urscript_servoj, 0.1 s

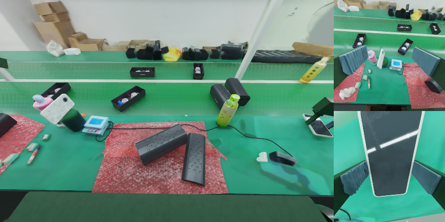R joints 28 32 -59 -50 124 75 -1, 527 -804 41, 0 0 -100, -34 -94 0, 76. L joints -129 23 75 -141 -106 73 -57, 421 474 410, 79 -1 -62, 1 -100 4, 86. Torso joints 543. Base. Head 0 46. Camera 139 -2 527, 70 1 -71, 1 -100 -1
servoj([0.4870, 0.5548, -1.0310, -0.8739, 2.1662, 1.3003, -0.0125]) # right
rq_move(29) # right
servoj([-2.2494, 0.4058, 1.3086, -2.4654, -1.8470, 1.2665, -0.9869]) # left
rq_move(0) # left
set_torso([0.543])
set_base([0.000, 0.000, 0.0000])
set_head([-0.0007, 0.7974])

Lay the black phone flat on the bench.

servoj([0.4444, 0.5493, -1.0213, -0.8541, 2.1761, 1.2752, -0.0269]) # right
rq_move(152) # right
set_base([0.000, 0.000, 0.0006])
